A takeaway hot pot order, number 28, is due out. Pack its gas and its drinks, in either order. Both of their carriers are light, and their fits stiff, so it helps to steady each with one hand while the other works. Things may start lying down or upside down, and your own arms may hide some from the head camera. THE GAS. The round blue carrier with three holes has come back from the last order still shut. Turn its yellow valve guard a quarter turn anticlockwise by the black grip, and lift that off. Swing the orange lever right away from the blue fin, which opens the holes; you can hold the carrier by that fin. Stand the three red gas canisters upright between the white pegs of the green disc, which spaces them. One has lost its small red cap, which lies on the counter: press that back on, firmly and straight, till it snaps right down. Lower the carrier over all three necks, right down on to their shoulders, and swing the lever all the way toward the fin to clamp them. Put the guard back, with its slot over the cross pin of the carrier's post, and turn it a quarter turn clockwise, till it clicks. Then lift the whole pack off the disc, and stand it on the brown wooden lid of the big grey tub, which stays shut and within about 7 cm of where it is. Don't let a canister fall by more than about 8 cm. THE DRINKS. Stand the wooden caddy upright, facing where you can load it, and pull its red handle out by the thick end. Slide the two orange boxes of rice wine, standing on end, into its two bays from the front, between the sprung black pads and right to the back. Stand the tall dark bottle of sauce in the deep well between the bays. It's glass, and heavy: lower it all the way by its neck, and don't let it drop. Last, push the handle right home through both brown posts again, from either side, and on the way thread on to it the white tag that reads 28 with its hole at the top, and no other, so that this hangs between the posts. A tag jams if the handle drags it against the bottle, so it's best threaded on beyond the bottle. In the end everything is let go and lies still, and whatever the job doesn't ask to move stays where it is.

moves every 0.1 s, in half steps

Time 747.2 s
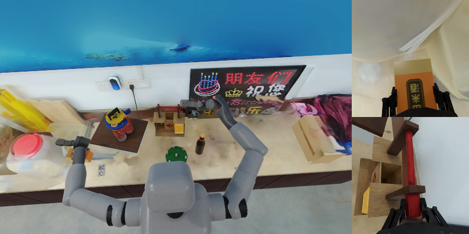C557 R511746430431561539504450586025e596704334 L322796371441581508514501599062e381727290

L492426523503512514490
L488404541505522527490
L485392551506530537490
L492384558506536539490
L498384558504536541490
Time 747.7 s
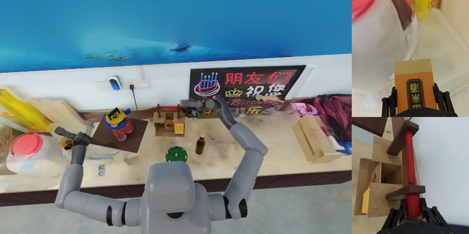C557 R511746430431561539504450586025e596704334 L320772382426561527537505593062e377721286

L513380553504538543490
L527380551504540543490
L546388545502542542490
L556394540502542542490
L571402531500544542490e488474457
